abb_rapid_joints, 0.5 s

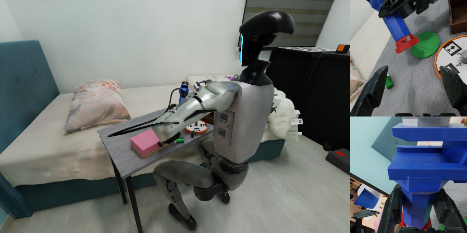R joints -32 -27 7 15 70 33 21, 392 -33 215, 69 73 5, 49 -41 -77, 40. L joints -17 61 -41 -32 -18 12 0, 275 61 197, 66 -65 -39, -73 -40 -55, 79. Camera -272 501 563, 70 -51 -49, -59 -81 0
T_ROB_R: MoveAbsJ [-32.1,-26.9,7.0,14.5,69.5,33.1,20.9], vmax, fine, tool0;
T_ROB_R: g_MoveTo 40.0;
T_ROB_L: MoveAbsJ [-17.0,60.9,-41.3,-31.8,-18.4,11.9,-0.3], vmax, fine, tool0;
T_ROB_L: g_MoveTo 79.0;

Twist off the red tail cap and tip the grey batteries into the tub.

T_ROB_R: MoveAbsJ [-35.6,-24.9,3.2,20.2,76.6,36.5,20.8], vmax, fine, tool0;
T_ROB_R: g_MoveTo 0.0;
T_ROB_L: MoveAbsJ [-21.4,58.5,-41.3,-24.7,-12.2,3.9,-1.5], vmax, fine, tool0;
T_ROB_L: g_MoveTo 79.4;
